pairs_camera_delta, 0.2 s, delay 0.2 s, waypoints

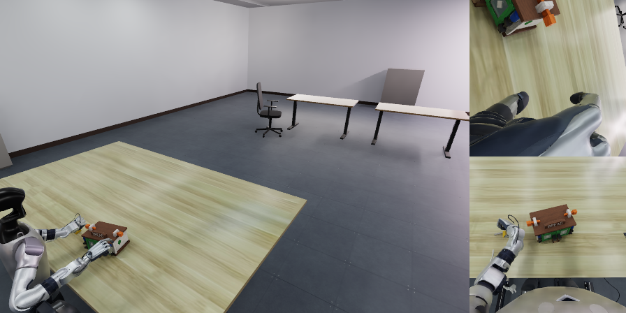R -605 438 1217, 16 26 95, 54 -83 14, 42, tips -2 68 136, 0 125 134, -12 81 87, -26 81 86, -39 85 77. L -999 457 1609, -63 62 47, 30 -36 88, 52, tips -1 65 136, -2 133 135, 12 82 88, 27 82 88, 40 85 79. Camera 1109, 0 -91 -41

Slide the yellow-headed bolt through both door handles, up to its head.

R: position x=+0 y=+1 z=+1 rotation rx=+0.1 ry=+0.0 rz=-0.1 grip=+2 thumb thumb_x=+0 thumb_y=+2 thumb_z=+0 index index_x=+0 index_y=-1 index_z=+0 middle middle_x=+0 middle_y=+0 middle_z=+0 ring ring_x=+0 ring_y=+0 ring_z=+0 | L: position x=+2 y=-3 z=+1 rotation rx=+1.5 ry=-0.1 rz=+0.6 grip=+5 thumb thumb_x=+0 thumb_y=+0 thumb_z=+0 index index_x=+0 index_y=+0 index_z=+0 middle middle_x=+0 middle_y=+0 middle_z=+0 ring ring_x=+0 ring_y=+0 ring_z=+0 little little_x=+0 little_y=+0 little_z=+0
